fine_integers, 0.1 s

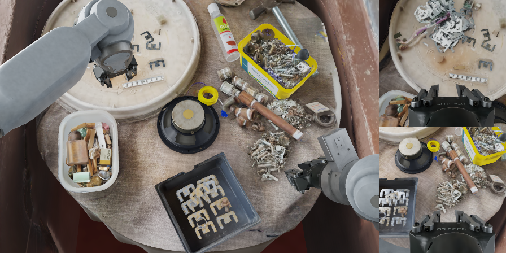R 349 -209 136, 40 15 -91, 34 -94 0, 30. L 614 149 99, 20 6 -98, 29 -96 0, 38. Camera 98 35 1024, 38 -4 -92, -10 -99 0
34860,-20865,13565,-29472,-5159,-6565,3008,61426,14896,9917,-30642,-4543,-3281,3809

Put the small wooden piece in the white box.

34858,-20869,13563,-29471,-5153,-6565,3052,65563,12707,7886,-30373,-5806,-2704,4160
